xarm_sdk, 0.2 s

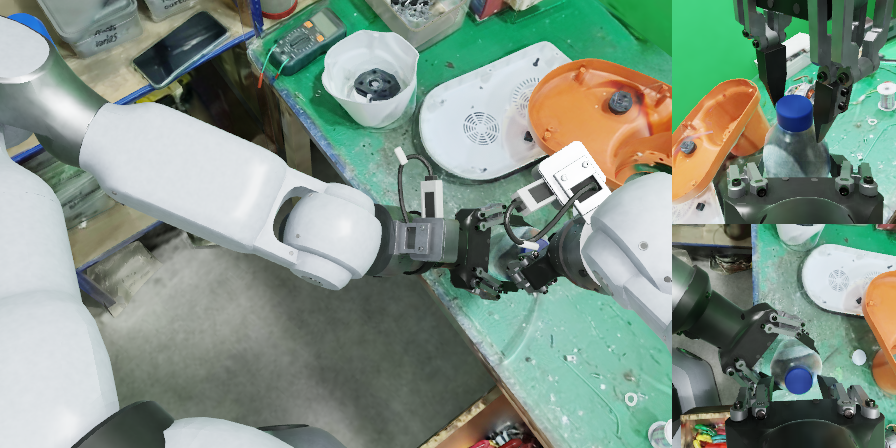R 439 11 265, 23 20 -95, 95 -28 17, 51. L 464 16 195, 61 -56 -57, -78 -55 -30, 67. Camera 107 26 999, 28 23 -93, 64 -77 0
right.set_servo_cartesian([438.9, 11.1, 265.2, 170.0, -14.5, 76.1])
right.set_gripper_position(479)
left.set_servo_cartesian([463.6, 16.1, 195.0, -152.1, -50.0, -77.2])
left.set_gripper_position(638)

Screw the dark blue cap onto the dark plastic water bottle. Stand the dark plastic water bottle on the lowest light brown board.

right.set_servo_cartesian([439.8, 10.0, 266.3, 170.0, -14.5, 76.1])
right.set_gripper_position(533)
left.set_servo_cartesian([462.0, 17.4, 192.0, -152.6, -49.9, -76.7])
left.set_gripper_position(380)
